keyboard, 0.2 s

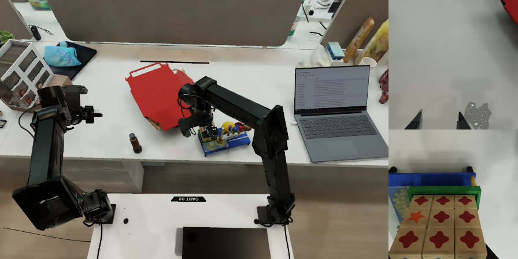R 67 774 479, 17 98 5, -29 0 96, 56. L -383 696 496, 1 77 64, 100 -1 -1, 30. Camera 869, 1 85 53, 100 -2 0

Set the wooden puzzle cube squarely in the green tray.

R> f2 s1 x10
